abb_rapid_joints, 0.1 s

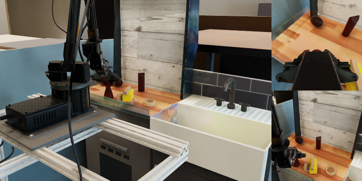R joints 26 23 59 -7 -48 2, 269 149 65, 69 45 -57, 54 -84 0, 30. Camera -396 -559 329, 72 63 -29, 65 -76 0
MoveAbsJ [26.1,22.9,58.9,-7.5,-47.7,1.9], vmax, fine, tool0;
g_MoveTo 29.8;

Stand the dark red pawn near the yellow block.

MoveAbsJ [26.6,24.7,58.5,-6.6,-49.0,1.5], vmax, fine, tool0;
g_MoveTo 18.5;
